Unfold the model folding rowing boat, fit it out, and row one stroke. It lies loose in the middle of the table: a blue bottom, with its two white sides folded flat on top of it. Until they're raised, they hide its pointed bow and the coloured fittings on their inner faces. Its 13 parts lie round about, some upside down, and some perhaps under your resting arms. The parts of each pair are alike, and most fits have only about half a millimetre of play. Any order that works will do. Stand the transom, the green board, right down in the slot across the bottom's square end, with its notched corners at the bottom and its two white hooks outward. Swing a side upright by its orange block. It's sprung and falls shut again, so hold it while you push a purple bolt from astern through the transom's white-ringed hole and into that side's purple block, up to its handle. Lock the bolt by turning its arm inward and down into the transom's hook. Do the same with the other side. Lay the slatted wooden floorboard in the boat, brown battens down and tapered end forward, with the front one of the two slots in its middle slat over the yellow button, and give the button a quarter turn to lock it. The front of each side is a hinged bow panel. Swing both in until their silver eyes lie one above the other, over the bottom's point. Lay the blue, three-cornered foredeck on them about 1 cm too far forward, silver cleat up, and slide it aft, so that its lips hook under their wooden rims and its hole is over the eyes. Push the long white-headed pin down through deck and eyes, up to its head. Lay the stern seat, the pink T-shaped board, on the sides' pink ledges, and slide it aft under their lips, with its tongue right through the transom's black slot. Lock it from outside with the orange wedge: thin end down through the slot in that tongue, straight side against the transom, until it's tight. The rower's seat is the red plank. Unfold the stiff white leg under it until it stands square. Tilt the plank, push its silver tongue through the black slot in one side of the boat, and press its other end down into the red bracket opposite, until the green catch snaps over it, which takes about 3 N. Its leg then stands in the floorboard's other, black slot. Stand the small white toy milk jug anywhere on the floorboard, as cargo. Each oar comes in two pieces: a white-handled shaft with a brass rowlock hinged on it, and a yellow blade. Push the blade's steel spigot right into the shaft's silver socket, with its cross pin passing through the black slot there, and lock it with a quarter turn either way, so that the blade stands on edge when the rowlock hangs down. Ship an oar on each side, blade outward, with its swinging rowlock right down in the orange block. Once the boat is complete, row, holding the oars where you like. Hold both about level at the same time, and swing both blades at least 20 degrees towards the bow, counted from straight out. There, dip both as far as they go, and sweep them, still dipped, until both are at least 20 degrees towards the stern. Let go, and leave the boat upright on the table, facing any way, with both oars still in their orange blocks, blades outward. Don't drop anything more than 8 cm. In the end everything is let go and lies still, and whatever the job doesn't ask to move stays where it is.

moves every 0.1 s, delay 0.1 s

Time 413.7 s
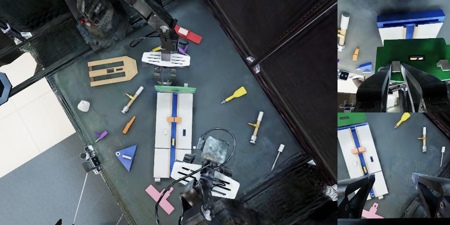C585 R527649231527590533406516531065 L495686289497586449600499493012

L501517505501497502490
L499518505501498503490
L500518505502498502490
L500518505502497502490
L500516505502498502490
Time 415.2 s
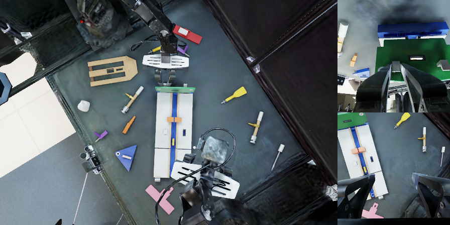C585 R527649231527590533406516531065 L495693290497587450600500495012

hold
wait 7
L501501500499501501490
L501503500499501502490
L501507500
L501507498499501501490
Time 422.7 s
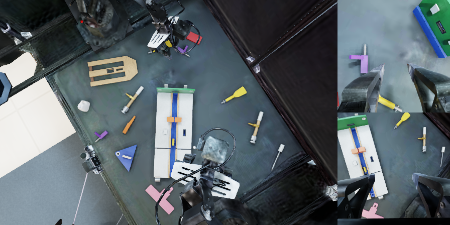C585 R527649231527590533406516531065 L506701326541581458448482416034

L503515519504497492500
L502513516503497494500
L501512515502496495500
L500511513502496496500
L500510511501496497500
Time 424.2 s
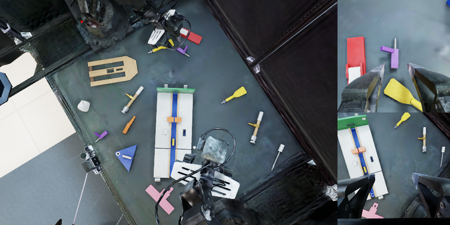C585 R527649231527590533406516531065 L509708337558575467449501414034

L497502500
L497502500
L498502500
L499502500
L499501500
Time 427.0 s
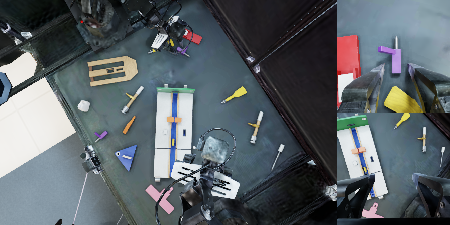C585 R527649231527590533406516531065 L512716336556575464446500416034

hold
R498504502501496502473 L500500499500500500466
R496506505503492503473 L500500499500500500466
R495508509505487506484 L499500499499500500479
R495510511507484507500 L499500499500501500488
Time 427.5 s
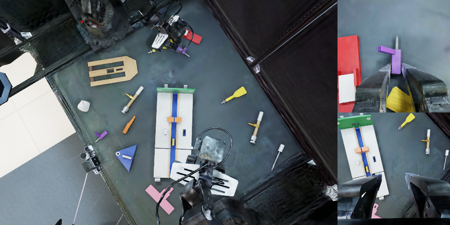C585 R525651232521590538403513522039 L512716336556575465447500415013

R494509512508482508500 L499501500500501500488
R493510512508481508500 L499500500500500500488
R493509512508481509500
R493508512509482509500
R493508512509482509500 L499493500
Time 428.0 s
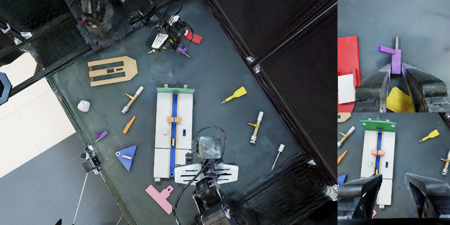C585 R521656238497586551400500493039 L512716335556575464446500416013

R492508512508483509500 L499485500
R493508512507484509500 L498478497500504499490
R493507512507484509500 L498474495501507497490
R494506511507486509500 L495477489502515496490
R494506511506487510500 L492482485502520496490
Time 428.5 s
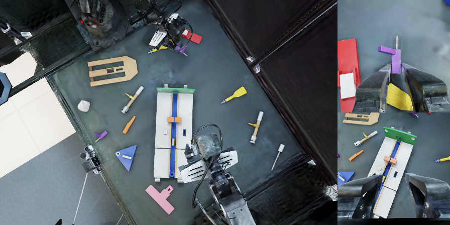C585 R518659243472578556407493463039 L509710333552575460441499419013

R494507510505488509500 L490485481502524496490
R494509510504490509500 L491484481501524496490
R494510509504490508500 L491485482501523496490
R494509509504490508500 L492485483501523496490
R495510510503489508500 L492485482501523496490
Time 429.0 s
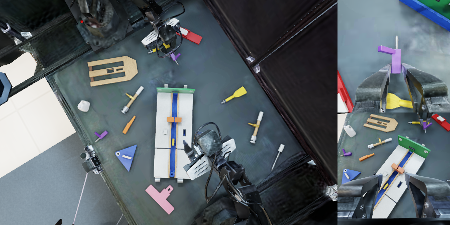C585 R514662246453570554419490443039 L503705324537575445416502446013

R495511510503489509500 L491485482501523496490
R494514510503488509500 L490485481500523496490
R494515510504487510500 L490484479500523496490
R492517510504485510500 L489485479500524496490
R493518511504485511500 L489485478500524496490
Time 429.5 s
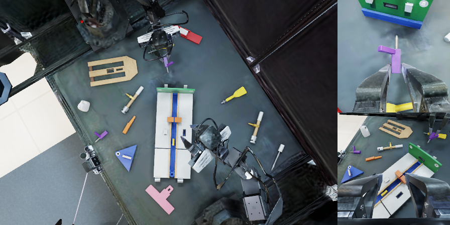C585 R511669250435560546436489424039 L497701316518575436402505479013

R492520512505484511500 L492488478500521496490
R492521514506484511500 L492493477500519497490
R492521515507483511500 L497499479500512497490
R493522516507483511500 L501503482500506498490
R493526516507482511500 L504501489
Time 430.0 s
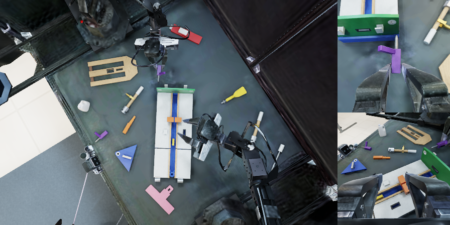C585 R507682255415546527465491407039 L492700307503575434400507503013

R493527515507483510500 L505498494
R496517511505490508500 L506497497
R497513510504492507500 L506496497
R498511511505493506500 L506496497
R499512510505493506500 L506496497
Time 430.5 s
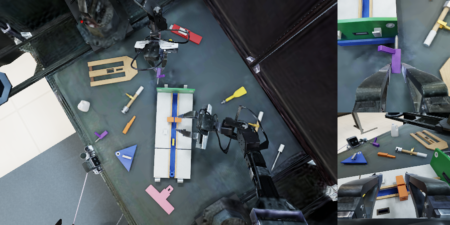C585 R505693258408537513484495401039 L493700306503575434400507503013

R499510508504494505500 L504498498
R500506508503496504500 L503498499
R500503507503497504500 L501499500
R500502507503498503500
R501501506503498503500
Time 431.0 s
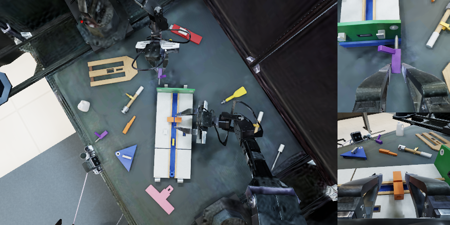C585 R504698259406534507491497400039 L493700306504575434400508503013

R500501506503498503500
R500500506503498503500
R500498505502498503500
R500496504502499503500
R500494504502500502500
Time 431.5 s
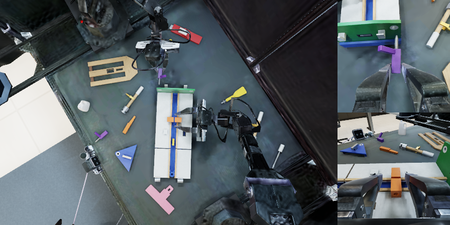C585 R504701259405532504495498400039 L493700306504575434400508503013

R501493504
R501493504
R501494503
R501493504
R501495503
R501496503
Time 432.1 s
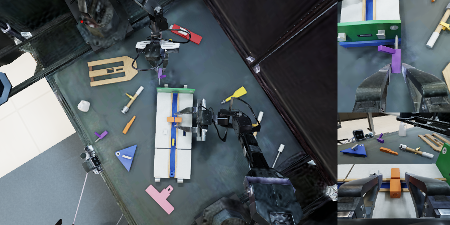C585 R504700260405531504495499400039 L493700306504575434400508503013

R501496502
R500497501
R500497501
R500498501
R500498500
hold
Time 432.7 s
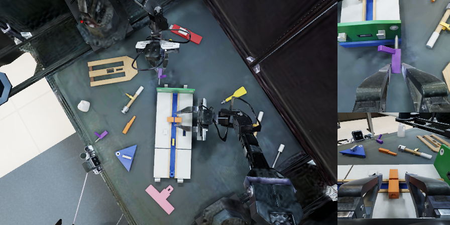C585 R504700260405531505495499400039 L493699306504575434400508503013

hold
hold
hold
R495506500
R491510500
R489512500
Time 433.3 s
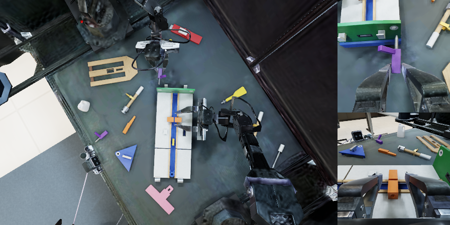C585 R504700261405530506494501400039 L493699306504575434400508503013

R488514498
R488514497
R489513498
R489513498
R491512498
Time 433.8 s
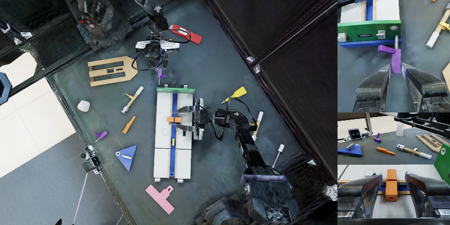C585 R501702262405530507494501400039 L493699306504575434400508503013

R491511498
R491512497
R492510497
R493509497
R495508497
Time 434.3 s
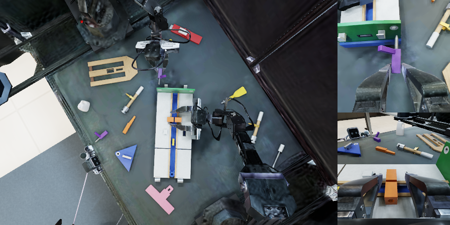C585 R500704262405530507494501400039 L493699306504575434400508503013

R496508497
R495507497
R496507497
R496505497
R498503499
hold
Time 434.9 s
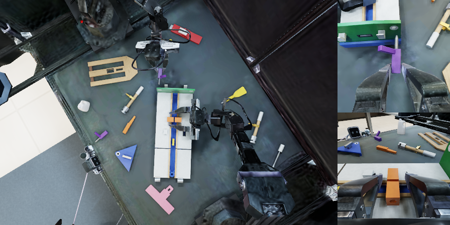C585 R499705261405531505494500400039 L493699306504575434400508503013

hold
hold
hold
R500500500500501500462
R500500500500501500462
R500500500500500500476
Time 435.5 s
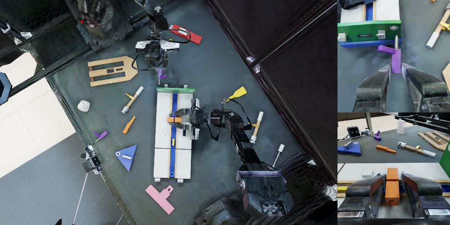C585 R498705261405531506494500400018 L493699306504575434400508503013

R501501500500500500483
R500500500500500500483
R500500499500500500483
R499498499499500496490
R498496500499500491490
R497493500499500484490
R496490500499501480490
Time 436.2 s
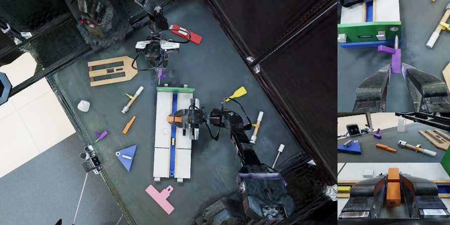C585 R498704261409542505495500400018 L493699306504575434400508503013

R495490500500501478490
R494490500499501478490
R493490499499500478490
R493490500500500477490
R491491500500500477490
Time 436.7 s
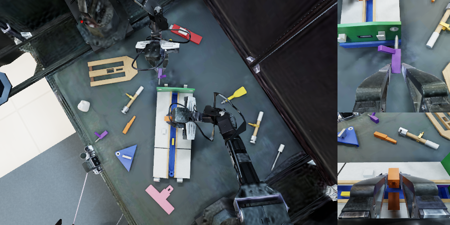C585 R496702261426567504494500400018 L493699306504575434400508503013

R491491500500500477490
R490492499500499477490
R490493500500500477490
R489494499500499478490
R489494499500499478490
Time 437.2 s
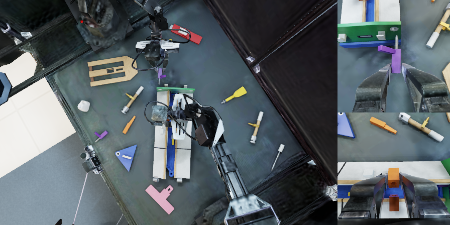C585 R493699261456590503493500400018 L493699306504575434400508503013

R488496499500499477490
R488495500500499477490
R488497500500498477490
R487498500500498477490
R488499500500498477490
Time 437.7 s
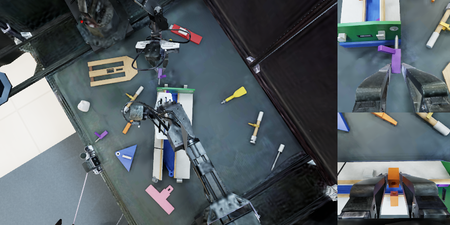C585 R489698261486599501493500400018 L493699306504575434400508503013

R488500499499498477490
R488502499499499478490
R489502499500499479490
R492503499500498485490
R492503499500498486490
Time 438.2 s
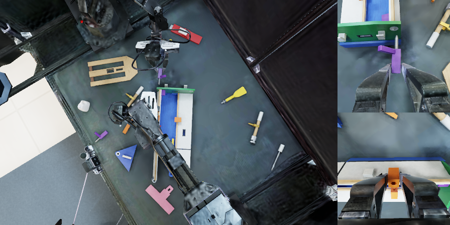C585 R485698262516599500494501400018 L493699306504575434400508503013

R492504499499499485490
R492504499499499485490
R494504499499499487490
R494504499499499489490
R496504499500499493490
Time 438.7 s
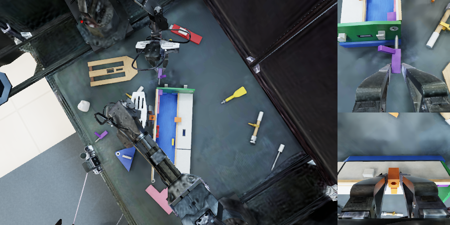C585 R483698262535594499494501400018 L493699306504575434400508503013

R498504499500499496490
R499503499
R499503499
R498503499
R499503499
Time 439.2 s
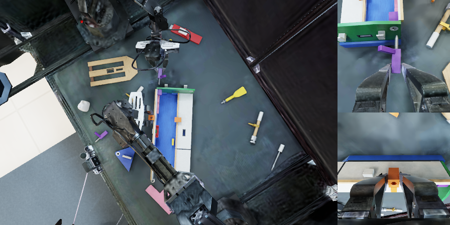C585 R483698262537593499495501400018 L493699306504575434400508503013

R499503499
R499503499
R499504499
R499503499
R499503499
R499503499
R499504499
R499503499
R499503499 L500501498
R499503499 L500500496500498500490
R499504499 L501500494500497500490
R499504499 L499499493500497500490
R499504499 L499500495
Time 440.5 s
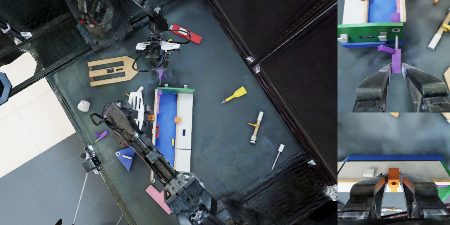C585 R483698262537593499495501400018 L494699304506575434400509501013

R499503499 L498500496
R499503499 L498501498
R499504499 L498501498
R499503499 L498501498
R499503499 L498501498
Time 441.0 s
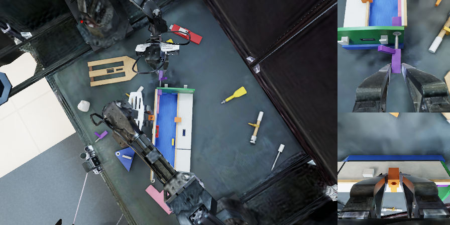C585 R483698262537593499495501400018 L494699303507575434400509500013

R499503499 L498501497
R499504499 L498500497
R499504499 L498501496
R499503499 L499501496
R499503499 L499500495
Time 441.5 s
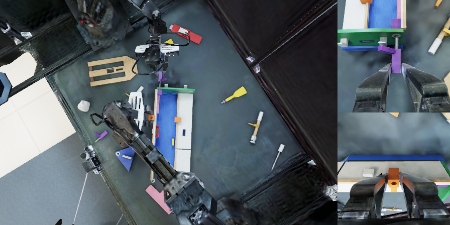C585 R483698262537593499495501400018 L494699302507575434400509500013

R499503499 L499500495
R499503499 L500500495
R499503499 L500500495
R499504499 L499500496
R499503499 L500500496
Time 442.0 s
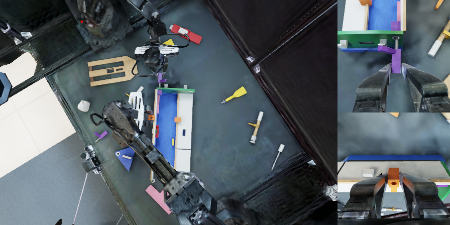C585 R483698262537593499495501400018 L493699301507575434400509499013

R499503499 L499500497
R499503499 L499500497
R499503499 L499500497
R499503499 L499500497
R499504499 L499500497
R499503499 L500500498
R499503499
R499503499
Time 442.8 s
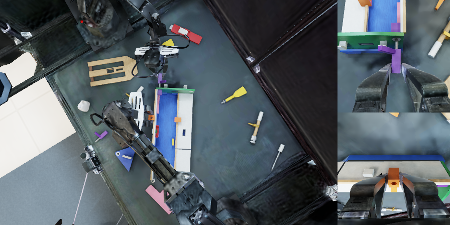C585 R483698262537593499495501400018 L493699300507575434400509500013

R499503499
R499503499
R499503499
R499503499 L500500499
R499503499 L500500498
R499503499 L500500496
R499503499 L500500495
R499503499 L500500492
R499504499 L499500491
R499504499 L498500492
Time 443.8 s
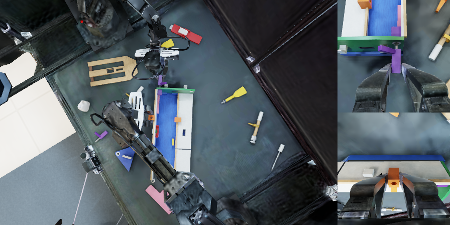C585 R483698262538593499495501400018 L493699298507575434400508499013

R499503499 L498499493
R499503499 L497499492
R499503499 L496498491
R499503499 L496498492
R500503499 L496497492
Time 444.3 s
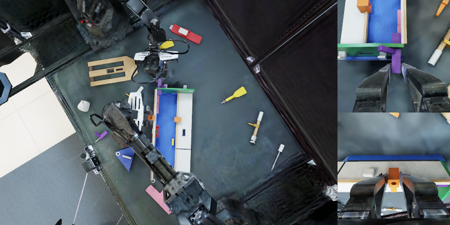C585 R483698261538593499496501400018 L493699296507575434400508499013

R499503499 L497497493
R500503500 L497497494
R500503500 L497497494
R500503500 L497497494
R500503500 L497497494
R501503501 L497497494
R500503500 L497497494
R500502501 L497497494
R501503501 L498497494
R500503500 L497497494
R500503500 L497497494
R500502501 L497497494
R500503501 L498497494
R501503501 L497497495
R500503501 L497497495
R500502501 L498496495
R500503501 L497497495
R500503501 L497497495
R500504501 L498498496499501504490
R500503501 L498499496499502508490
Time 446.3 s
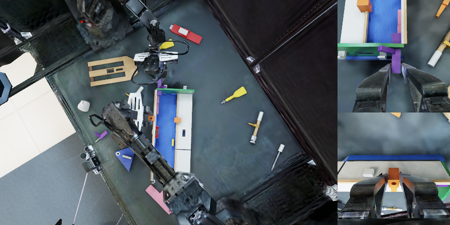C585 R483698261538592499496501400018 L493699295506575435400507498013

R501503501 L500500496499502515490
R501503502 L501500497500502520490
R501503503 L500501498500502522490
R501503502 L500500498500501522490
R501503502 L500500498500501522490
